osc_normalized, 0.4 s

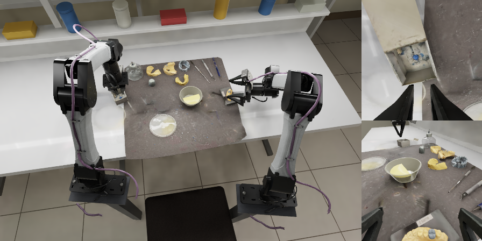R 452 -191 71, 14 96 -23, 99 -16 -3, 89. L 399 305 70, -3 0 -100, 22 -98 0, 20. Camera -176 5 872, 49 2 -87, 6 -100 1

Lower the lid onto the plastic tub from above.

[-0.287, 0.188, 0.029, -0.278, -0.037, -0.204, -1.00, -0.052, -0.144, 0.003, 0.002, -0.043, 0.007, 0.11]
